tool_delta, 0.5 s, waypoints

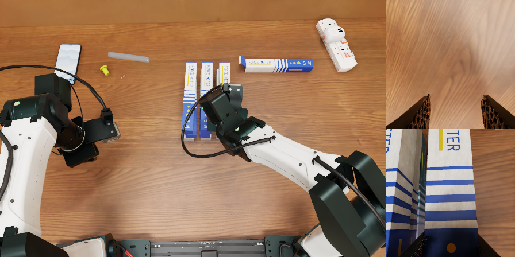R 82 728 313, 2 76 65, 100 0 -3, 32. L -270 659 176, 0 100 0, 46 0 -89, 42. Camera 801, -1 94 34, 100 1 0

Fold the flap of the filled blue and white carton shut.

R500500500500500500513 L500500500500500500501
